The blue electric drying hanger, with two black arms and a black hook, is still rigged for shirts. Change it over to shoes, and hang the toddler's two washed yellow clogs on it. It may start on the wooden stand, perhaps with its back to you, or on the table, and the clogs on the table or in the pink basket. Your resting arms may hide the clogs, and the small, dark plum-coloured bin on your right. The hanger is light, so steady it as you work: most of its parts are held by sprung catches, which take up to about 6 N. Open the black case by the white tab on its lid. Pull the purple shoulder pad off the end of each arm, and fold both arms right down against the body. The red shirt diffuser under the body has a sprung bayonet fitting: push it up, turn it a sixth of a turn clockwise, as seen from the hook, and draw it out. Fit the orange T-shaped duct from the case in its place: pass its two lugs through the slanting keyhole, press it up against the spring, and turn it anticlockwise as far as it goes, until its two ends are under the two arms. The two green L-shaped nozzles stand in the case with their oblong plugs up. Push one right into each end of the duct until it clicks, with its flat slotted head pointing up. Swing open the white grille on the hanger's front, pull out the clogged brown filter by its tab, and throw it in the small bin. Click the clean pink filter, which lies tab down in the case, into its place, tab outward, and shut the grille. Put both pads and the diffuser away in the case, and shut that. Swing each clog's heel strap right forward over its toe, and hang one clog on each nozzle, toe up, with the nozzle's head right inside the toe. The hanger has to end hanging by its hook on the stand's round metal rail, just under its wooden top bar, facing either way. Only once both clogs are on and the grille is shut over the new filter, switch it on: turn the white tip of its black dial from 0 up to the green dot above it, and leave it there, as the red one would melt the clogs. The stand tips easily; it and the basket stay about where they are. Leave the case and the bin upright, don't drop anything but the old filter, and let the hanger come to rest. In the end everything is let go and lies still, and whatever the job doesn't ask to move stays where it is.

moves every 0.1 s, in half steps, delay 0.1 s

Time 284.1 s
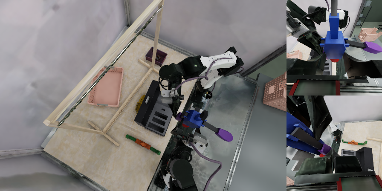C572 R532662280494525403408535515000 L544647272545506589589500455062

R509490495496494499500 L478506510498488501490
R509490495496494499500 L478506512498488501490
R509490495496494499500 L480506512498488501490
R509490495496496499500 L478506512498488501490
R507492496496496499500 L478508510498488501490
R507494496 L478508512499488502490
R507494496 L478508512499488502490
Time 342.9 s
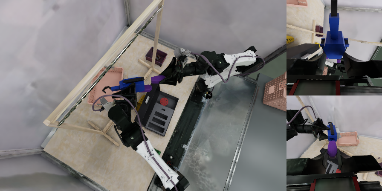C572 R515655325401505490492527596034 L483662316497527596496404527062

R499430511497502511490 L531502500502518499490
R479426508497500513490 L520502499500512500490
R464438506497500511490 L510504499500508500490
R455454502498500509490 L504506499
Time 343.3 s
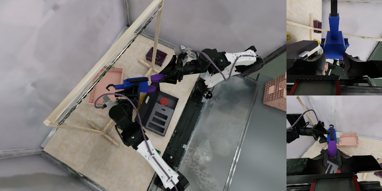C572 R512651325401505491493527596034 L488661316505526596497403526062

R452458499497500511490 L500506500
R461474494498498509490 L509498502501504502490
R470490489498496507490 L520492505504510501490
R481512484501494502490 L531478506509514502490
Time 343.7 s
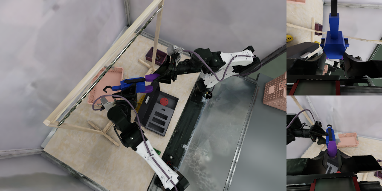C572 R507652326401507492494526596034 L483662315499527596497404527062

R488536480500492494490 L537464507514518505490
R490554480503492487490 L539454506518518505490
R493568481503492481490 L541444505521520507490
R495554483504492484490 L543446505520522505490
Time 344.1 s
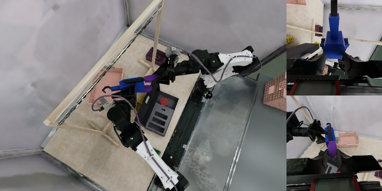C572 R506657325401511491494526596034 L484661316499525597498403525062

R498532484501494489490 L538454502516518504490
R495486491499496504490 L535478501508516500490
R493452496496500518490 L531500500499514496490
R497422503494502524490 L531514500495514495490
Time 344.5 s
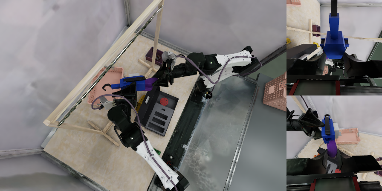C572 R506661324402515490494525597034 L484659316499522598500402522062

R500398506492502531490 L529524498490512494490
R502390508492502533490 L529528498490512492490
R519392509492502533490 L529528498490512492490
R533398508492502533490 L529526498490512492490
R544402509494502531490 L529528498490512492490
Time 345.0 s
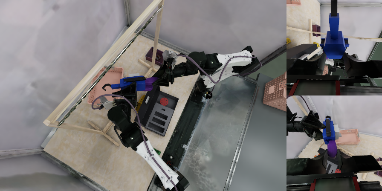C572 R507659324401514490494526596034 L484659316500523597500403523062

R544408509493502529490 L527526499490510492490
R540422510494502524490 L518522499492508494490
R533440508495502520490 L506520498493504496490
R531450506496502518490 L499518498493500498490
